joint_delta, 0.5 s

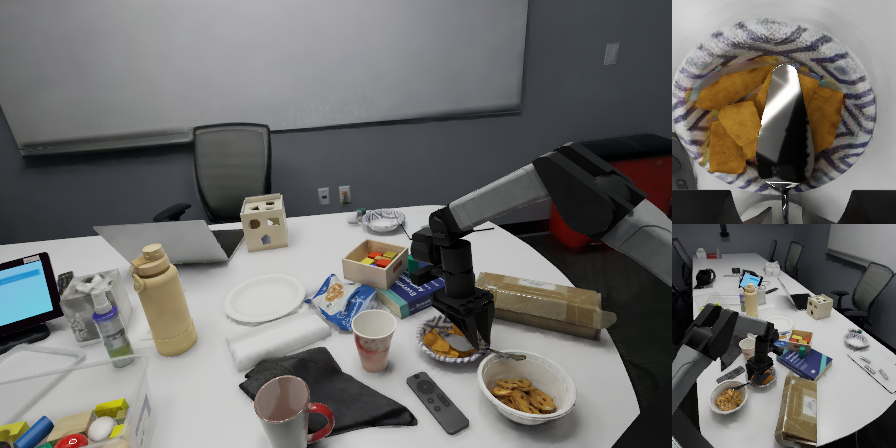R joints 5 151 117 -65 -2 11, 401 52 62, -17 2 -99, -9 -100 0, 26. Camera 17 596 620, 77 -48 -41, -56 -82 -10

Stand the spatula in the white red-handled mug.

R501502474529500498499
